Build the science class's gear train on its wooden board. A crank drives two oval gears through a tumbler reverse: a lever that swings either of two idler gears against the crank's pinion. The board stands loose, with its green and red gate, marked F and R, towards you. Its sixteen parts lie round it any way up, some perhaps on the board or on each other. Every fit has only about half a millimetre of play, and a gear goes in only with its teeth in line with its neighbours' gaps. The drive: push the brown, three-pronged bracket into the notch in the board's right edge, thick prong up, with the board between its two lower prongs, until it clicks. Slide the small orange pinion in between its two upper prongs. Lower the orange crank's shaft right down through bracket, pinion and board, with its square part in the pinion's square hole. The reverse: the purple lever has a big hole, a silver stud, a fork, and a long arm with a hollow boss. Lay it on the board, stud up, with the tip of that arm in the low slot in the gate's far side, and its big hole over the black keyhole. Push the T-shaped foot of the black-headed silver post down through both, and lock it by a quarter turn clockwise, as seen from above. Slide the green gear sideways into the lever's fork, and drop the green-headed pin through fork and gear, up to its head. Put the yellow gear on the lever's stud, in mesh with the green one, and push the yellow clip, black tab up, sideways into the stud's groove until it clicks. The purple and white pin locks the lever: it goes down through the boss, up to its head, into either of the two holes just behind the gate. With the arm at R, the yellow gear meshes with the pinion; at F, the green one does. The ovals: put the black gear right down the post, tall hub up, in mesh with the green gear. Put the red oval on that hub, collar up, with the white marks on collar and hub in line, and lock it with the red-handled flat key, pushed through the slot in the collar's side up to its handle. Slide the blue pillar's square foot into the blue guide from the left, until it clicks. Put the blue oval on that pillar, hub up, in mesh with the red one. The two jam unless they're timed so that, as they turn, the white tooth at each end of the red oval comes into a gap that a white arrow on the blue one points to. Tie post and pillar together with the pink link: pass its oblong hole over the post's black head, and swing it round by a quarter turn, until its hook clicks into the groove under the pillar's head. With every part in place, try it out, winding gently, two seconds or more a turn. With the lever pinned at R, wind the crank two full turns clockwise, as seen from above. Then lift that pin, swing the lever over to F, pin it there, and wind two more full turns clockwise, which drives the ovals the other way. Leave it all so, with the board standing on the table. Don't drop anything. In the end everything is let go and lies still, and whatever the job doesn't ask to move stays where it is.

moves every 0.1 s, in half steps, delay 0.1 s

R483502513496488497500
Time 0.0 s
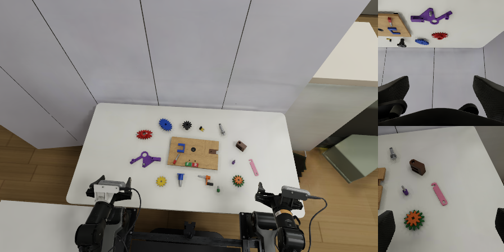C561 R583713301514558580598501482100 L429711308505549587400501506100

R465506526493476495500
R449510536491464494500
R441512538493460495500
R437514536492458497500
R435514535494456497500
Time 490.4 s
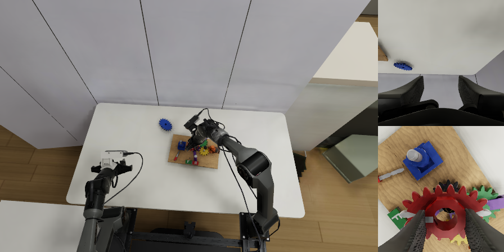C561 R507749364481597516567500574038 L420730333496574567400498496054

R506492511
R506492511
R506492511
R507492509
R505492509
R501492506
R499492504
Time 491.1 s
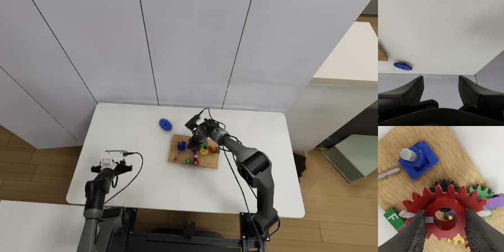C561 R508749365482597517568500574038 L420730333496574567400498496054

R498494502
R500496500
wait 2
R500504498
R498510498500498500490
R500510498
R498514500
R498518500500496500490
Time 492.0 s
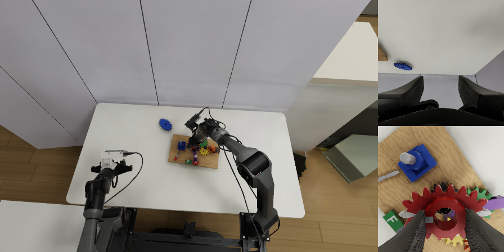C561 R508749366482597518568499574038 L420730333496574567400498496054

R500518498
R501522496
R501522494
R501522494
R501522494
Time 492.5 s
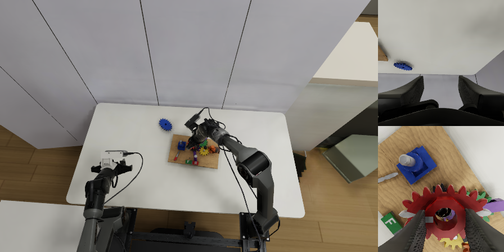C561 R507749366481596519567499574038 L420730333496574567400498496054

R501520494
R501520494
R503520494
R501520494
R501520494
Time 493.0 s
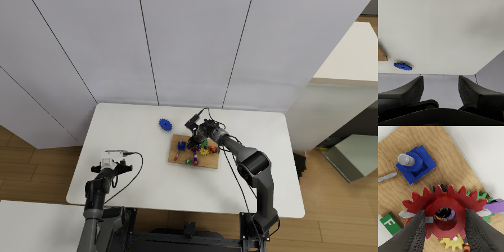C561 R507750366481596519567498574038 L420730333496574567400498496054

R501520494
R501518494
R501516494
R501516494
R501516494
R501514494
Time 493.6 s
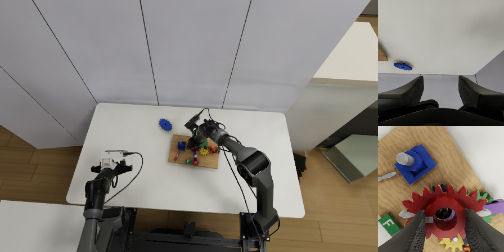C561 R508751366481596519567498575038 L420730333496574567400498496054

R501508496
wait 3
R500498498
R498496498
R498498498
R500498498
R500498498
hold
R501500496
R501502494
R503504496
R504504499
R504504501
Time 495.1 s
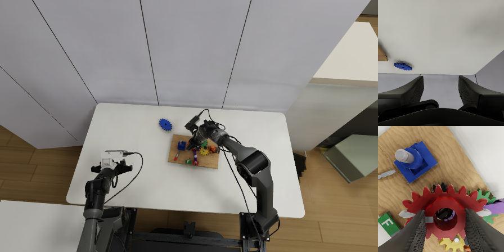C561 R508752366481597518566499575038 L420730333496574567400498496054

R502504500
R500502500
R498502502
R496500499
R496498499
R498498498
R500500498
R501502496
R503504496
R502504498
R502506500
R502506498
R502504498
R502504498
R502504498
R502504498
R500504498
R500504498
R502504498
R502504498
R500504498
R500500498
R500496498
hold
R500500498
hold
hold
R501500496
R501502494
R503502496
R504504499
R502504498
R502504500
R500502500
R498502502
R496500499
R496498499
R498498498
R499500496
R499502496
R501504496
R501504496
R500504498
R500504498
R500504498
R500504498
R500504498
R500504498
R500504498
R500504498
R500504498
R500504498
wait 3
R501500496
R501496494498500498490
R501498494
R501500494
R499498496
